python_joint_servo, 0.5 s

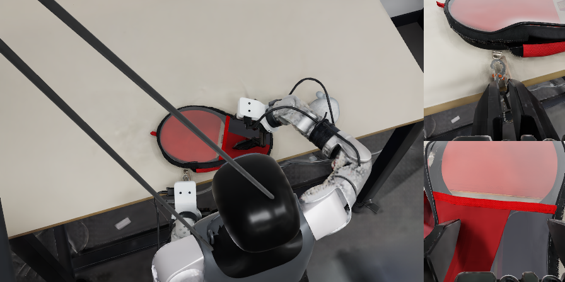R joints -37 -49 38 13 29 24 52, 327 -104 39, 27 69 -67, 93 -37 -1, 78. L joints 20 20 -30 -33 -12 32 14, 242 52 9, 84 -28 -46, -31 -95 0, 7. Camera -238 158 1187, 44 -15 -89, -33 -94 0
right.servo_j([-0.650, -0.853, 0.665, 0.228, 0.514, 0.412, 0.901])
right.gripper.move(0.078)
left.servo_j([0.345, 0.347, -0.524, -0.578, -0.214, 0.556, 0.249])
left.gripper.move(0.007)

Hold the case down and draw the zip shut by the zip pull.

right.servo_j([-0.620, -0.854, 0.664, 0.181, 0.519, 0.420, 0.860])
left.servo_j([0.395, 0.373, -0.521, -0.584, -0.206, 0.525, 0.244])
left.gripper.move(0.024)
